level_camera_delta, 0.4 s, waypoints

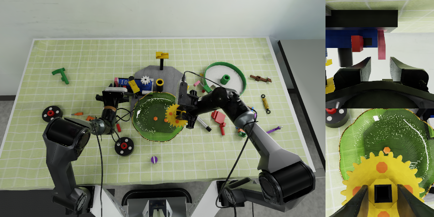R 88 691 289, -49 86 11, 14 -5 99, 30. L -194 783 458, 4 24 97, -100 -1 4, 30. Camera 868, 3 91 41, 100 -3 0

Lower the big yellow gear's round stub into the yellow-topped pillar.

R454468633498546500470 L500500500500500500501
